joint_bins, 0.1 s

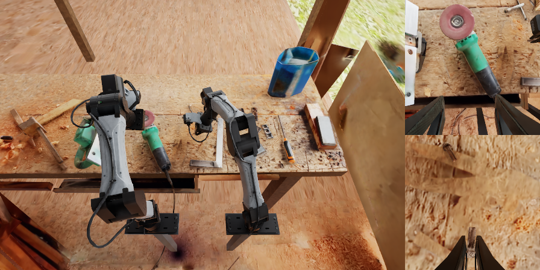R joints 19 133 111 -64 -27 -76, 411 28 51, -10 44 -89, 99 13 -4, 11. L joints 12 78 98 -84 5 11, 278 243 300, 45 1 -89, -1 -100 -1, 51. Camera -184 4 918, 56 0 -83, 0 -100 1

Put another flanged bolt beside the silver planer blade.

115 130 133 117 128 114 0 128 128 128 128 128 128 133
